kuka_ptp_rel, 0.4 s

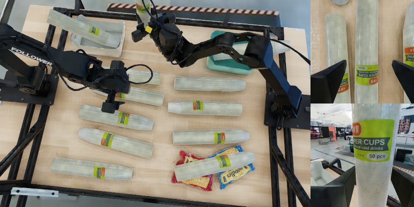R joints -19 138 82 55 35 1, 297 87 137, 81 58 0, 58 -81 0, 50. L joints -5 84 48 -29 -11 5, 1 130 77, 15 -42 -89, -97 9 -21, 75. Camera -297 2 891, 31 1 -95, 9 -100 1

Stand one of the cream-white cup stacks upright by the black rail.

R: PTP_REL {A1 0.12, A2 2.70, A3 0.29, A4 2.36, A5 0.10, A6 0.00}
R: GRIP(7.9)
L: PTP_REL {A1 2.12, A2 5.72, A3 -6.35, A4 12.90, A5 0.97, A6 2.36}
L: GRIP(65.3)
